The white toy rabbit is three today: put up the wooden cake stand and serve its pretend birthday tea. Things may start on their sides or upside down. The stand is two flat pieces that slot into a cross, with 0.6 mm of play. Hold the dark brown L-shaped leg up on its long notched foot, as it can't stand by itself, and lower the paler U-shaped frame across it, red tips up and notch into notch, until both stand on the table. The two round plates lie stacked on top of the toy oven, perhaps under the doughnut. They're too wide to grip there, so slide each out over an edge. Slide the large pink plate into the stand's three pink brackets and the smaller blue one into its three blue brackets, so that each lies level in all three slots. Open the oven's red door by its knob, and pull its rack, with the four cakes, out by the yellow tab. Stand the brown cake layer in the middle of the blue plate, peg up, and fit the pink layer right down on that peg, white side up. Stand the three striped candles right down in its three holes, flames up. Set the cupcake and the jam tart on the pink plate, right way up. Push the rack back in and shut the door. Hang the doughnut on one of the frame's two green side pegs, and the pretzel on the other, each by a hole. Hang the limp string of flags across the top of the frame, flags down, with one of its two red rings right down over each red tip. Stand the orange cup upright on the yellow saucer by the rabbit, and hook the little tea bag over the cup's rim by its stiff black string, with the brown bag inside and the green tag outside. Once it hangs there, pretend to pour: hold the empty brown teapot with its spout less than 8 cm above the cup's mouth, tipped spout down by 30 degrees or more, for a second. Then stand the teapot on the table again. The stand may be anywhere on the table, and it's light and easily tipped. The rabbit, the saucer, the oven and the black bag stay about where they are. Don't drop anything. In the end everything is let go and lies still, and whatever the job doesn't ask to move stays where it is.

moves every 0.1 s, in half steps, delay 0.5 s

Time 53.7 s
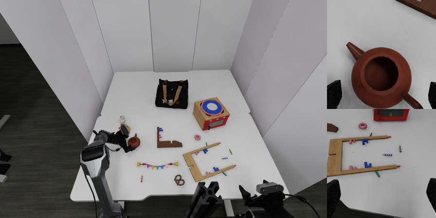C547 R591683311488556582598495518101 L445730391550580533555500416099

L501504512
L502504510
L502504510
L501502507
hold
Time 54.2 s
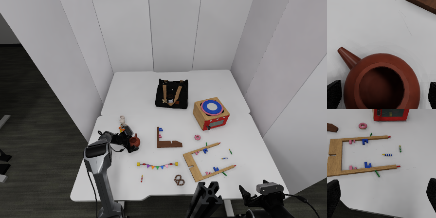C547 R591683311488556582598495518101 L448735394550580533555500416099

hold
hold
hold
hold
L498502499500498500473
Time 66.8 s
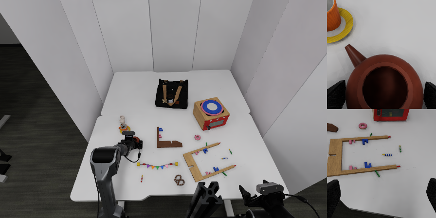C547 R591683311488556582598495518101 L448736395506575566600499492093

L500434471
L510434507496496505500
L521436541488492507500
L536432555484492506500
L547428551484494501500
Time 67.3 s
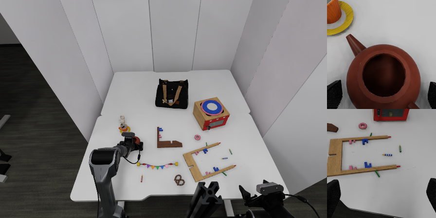C547 R591683311488556582598495518101 L447734392506576565600499492098

L564440533479494497500
L578450521475496497500
L580470513476496495488
L575484509478496494488
L565500507480496495471
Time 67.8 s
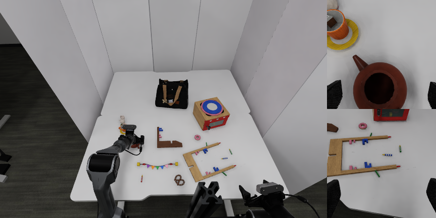C547 R591683311488556582598495518101 L450722396500580559600503496098

L561508507482496496477
L562518505482496496467
L565524504482496496477
L569530499482496496474
L575536496481496498484
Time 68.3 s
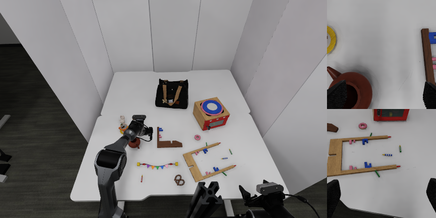C547 R591683311488556582598495518101 L463715401500588547600502498087

L572536492483496499493
L567534490485496499500
L543518494492498498500
L522502499
L509492504
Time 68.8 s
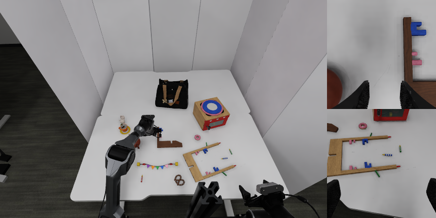C547 R591683311488556582598495518101 L477722401499594533600501500031

L506488505
L505488504
L505488504
L505490504
L503492504
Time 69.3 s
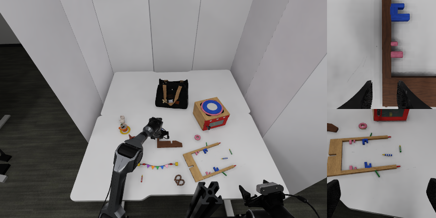C547 R591683311488556582598495518101 L486728399498597524600502500028

L502494501
hold
hold
L498518508
L497540516502498501500
L497554521
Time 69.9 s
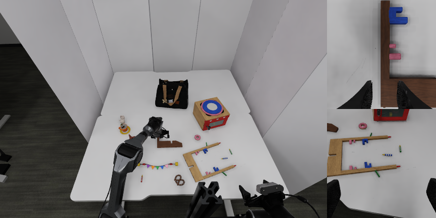C547 R591683311488556582598495518101 L487728400499597525600501501028

L498562523
L496554522
L496544522
L494528517
L494516513
L493508510
L493506510
